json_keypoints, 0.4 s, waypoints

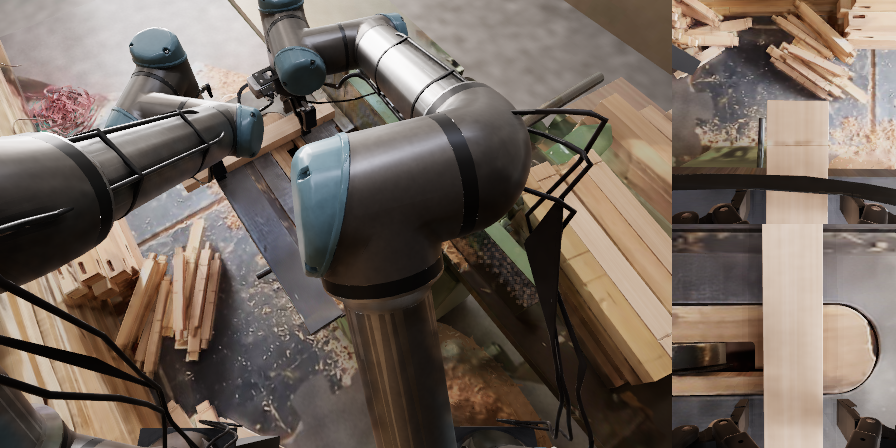R 717 88 21, 0 0 -100, 84 55 0, 75. L 597 270 18, 0 0 -100, 83 55 0, 75. Camera 89 -4 755, 44 0 -90, 0 -100 -1
{"right": {"points": [716.6, 88.9, 141.0, 676.9, 62.4, 21.1, 756.5, 114.2, 20.9]}, "left": {"points": [597.3, 270.4, 138.1, 636.2, 296.5, 17.9, 557.4, 243.9, 18.4]}}

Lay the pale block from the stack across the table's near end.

{"right": {"points": [715.0, 84.2, 275.2, 675.8, 57.9, 155.1, 754.6, 110.4, 155.3]}, "left": {"points": [573.6, 293.9, 264.3, 612.6, 319.8, 144.1, 533.6, 267.2, 144.6]}}
